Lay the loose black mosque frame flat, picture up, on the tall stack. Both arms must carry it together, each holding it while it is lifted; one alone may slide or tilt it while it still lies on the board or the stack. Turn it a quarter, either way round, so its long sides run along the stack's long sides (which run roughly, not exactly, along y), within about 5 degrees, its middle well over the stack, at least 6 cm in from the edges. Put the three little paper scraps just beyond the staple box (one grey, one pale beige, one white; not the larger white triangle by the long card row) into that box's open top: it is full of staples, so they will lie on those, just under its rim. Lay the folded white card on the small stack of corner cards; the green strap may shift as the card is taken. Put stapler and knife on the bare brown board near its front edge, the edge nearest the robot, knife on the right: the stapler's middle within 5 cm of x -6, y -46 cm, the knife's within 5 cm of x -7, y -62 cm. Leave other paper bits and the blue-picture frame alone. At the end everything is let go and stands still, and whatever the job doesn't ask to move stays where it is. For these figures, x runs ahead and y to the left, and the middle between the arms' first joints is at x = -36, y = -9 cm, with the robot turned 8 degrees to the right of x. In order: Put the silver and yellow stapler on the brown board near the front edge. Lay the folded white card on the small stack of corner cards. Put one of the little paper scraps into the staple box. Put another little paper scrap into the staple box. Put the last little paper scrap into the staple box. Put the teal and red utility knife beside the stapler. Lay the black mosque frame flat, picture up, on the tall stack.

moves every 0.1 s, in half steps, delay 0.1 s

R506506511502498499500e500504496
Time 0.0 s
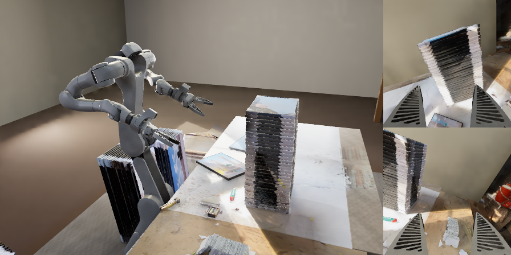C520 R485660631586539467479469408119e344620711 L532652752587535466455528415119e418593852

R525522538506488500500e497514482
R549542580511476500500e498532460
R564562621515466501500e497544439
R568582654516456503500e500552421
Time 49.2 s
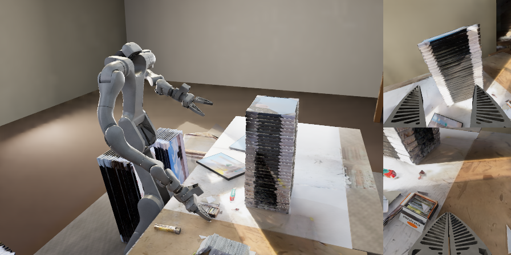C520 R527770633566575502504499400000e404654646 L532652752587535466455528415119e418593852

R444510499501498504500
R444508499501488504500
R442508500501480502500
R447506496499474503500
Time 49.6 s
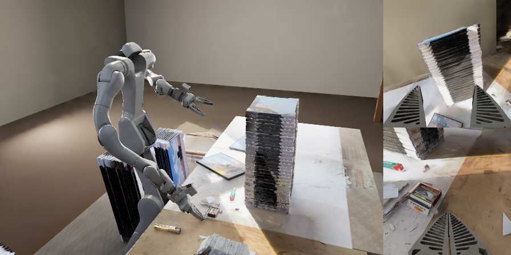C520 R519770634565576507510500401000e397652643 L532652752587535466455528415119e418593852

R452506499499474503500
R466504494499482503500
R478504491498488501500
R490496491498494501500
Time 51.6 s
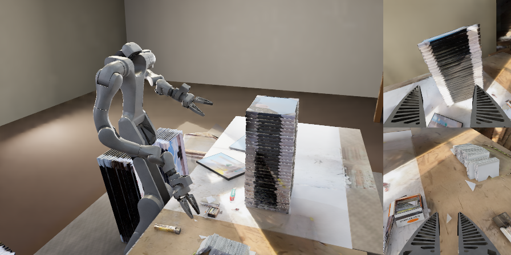C520 R509765635548577458435499424044e393658674 L532652752587535466455528415119e418593852

R508494493
R504496494
R502496495
R501498497
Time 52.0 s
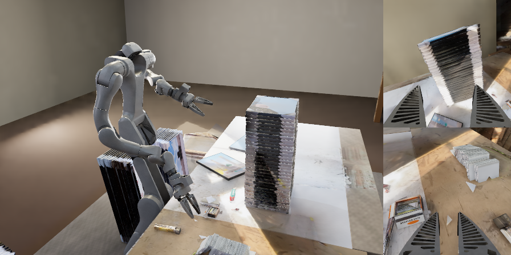C520 R510764635548577458435499424044e393658674 L532652752587535466455528415119e418593852

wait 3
R505502496500500500460
R510504492500500500460
R511512489500500500475
R510518492
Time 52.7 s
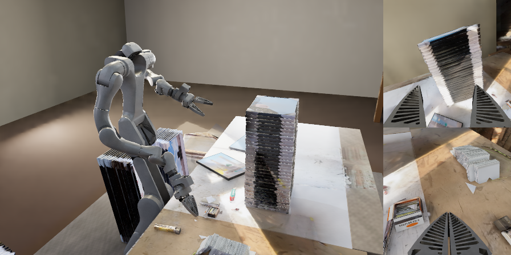C520 R511765633548577458435500424000e394659674 L532652752587535466455528415119e418593852

R508516493
R507512495
R504512499
R501512502
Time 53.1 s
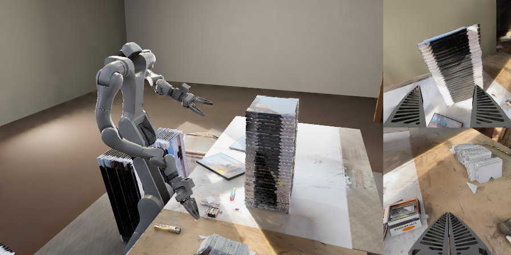C520 R512768632548577458434500425000e397659673 L532652752587535466455528415119e418593852

R499512503
R498510505
R497510510
R495510510
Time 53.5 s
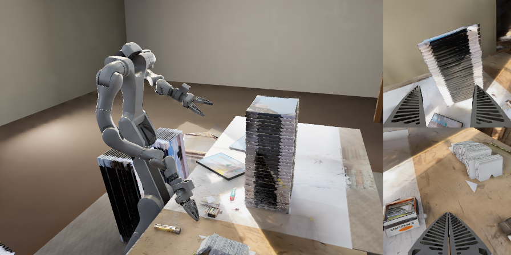C520 R512770632548577458434500425000e398659674 L532652752587535466455528415119e418593852

R495508510
R495506510
R491508510498494501500
R486508509498492501500
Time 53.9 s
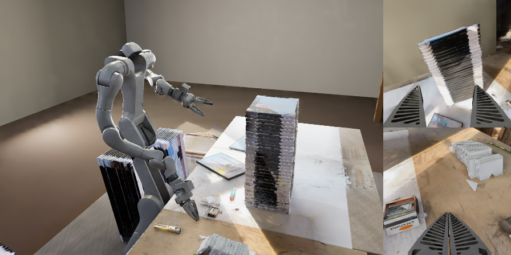C520 R512771632549576458434501425000e397659674 L532652752587535466455528415119e418593852

R475508507499486503500
R466510511499482503500
R455510510499476503500e445494478
R449508513499474503500
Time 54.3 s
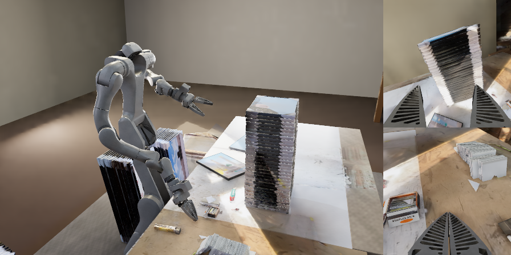C520 R510770633553576463442501419000e392658670 L532652752587535466455528415119e418593852

R441508507500472504500
R440508505498470505500
R439508503497474503500
R442508505497478503500
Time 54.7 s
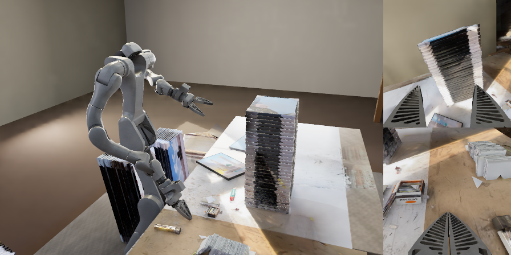C520 R501770635559576473458501409000e381656664 L532652752587535466455528415119e418593852

R443508506499486503500
R443508506499490503500
R441510509499494503500
R441510507
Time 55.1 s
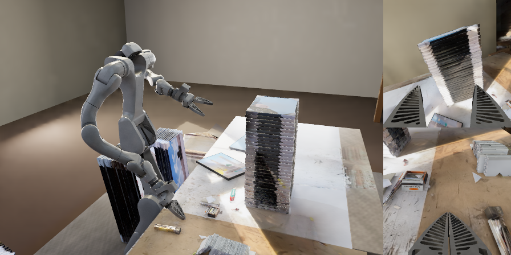C520 R493770636562576478466501406000e373652659 L532652752587535466455528415119e418593852

R441508507
R441508507
R441510509
R443508508
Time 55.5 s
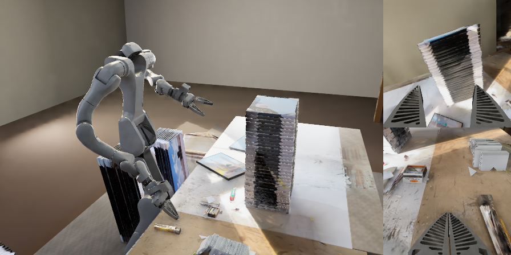C520 R484770636562576478467501406000e366649658 L532652752587535466455528415119e418593852

R441508509500490504500
R441510509500484504500
R440508505499480503500
R438508506499476503500
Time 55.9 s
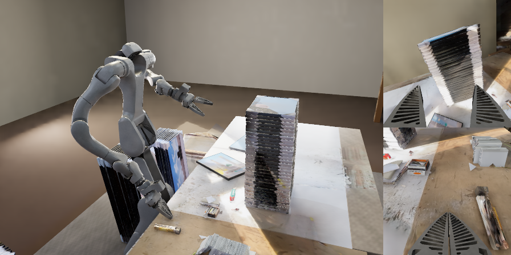C520 R476770638563576483473501404000e360645656 L532652752587535466455528415119e418593852

R437510504497472503500
R439510502497470503500
R443510502497472503500
R446510503498474505500
